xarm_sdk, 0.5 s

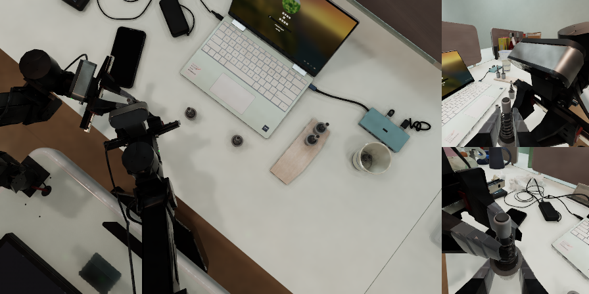R 319 156 126, 54 78 -33, 82 -57 0, 26. L 318 159 172, 38 -93 -1, -93 -38 0, 14. Camera 294 -110 889, 10 7 -99, 62 -78 0
right.set_servo_cartesian([318.9, 156.1, 126.0, -179.6, -70.9, 55.0])
right.set_gripper_position(249)
left.set_servo_cartesian([318.5, 158.8, 172.3, -159.7, -89.6, -88.0])
left.set_gripper_position(139)

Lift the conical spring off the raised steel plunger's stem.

right.set_servo_cartesian([318.9, 156.1, 126.0, -179.4, -70.9, 55.0])
right.set_gripper_position(0)
left.set_servo_cartesian([318.3, 158.6, 200.5, -169.4, -89.6, -78.1])
left.set_gripper_position(77)
